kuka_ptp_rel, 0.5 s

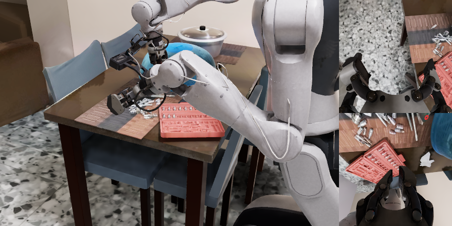R joints 8 -84 -17 -52 12 48 88, 475 -82 159, -17 -11 -98, -4 -99 12, 13. L joints 89 -84 -94 -127 77 -7 -65, 454 250 200, 80 -11 -59, -14 -99 0, 121. Camera -76 1111 729, 35 -79 -50, -92 -40 1

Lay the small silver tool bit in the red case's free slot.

R: PTP_REL {A1 -6.50, A2 -7.65, A3 -0.94, A4 14.74, A5 11.67, A6 7.16, A7 -11.26}
R: GRIP(11.7)
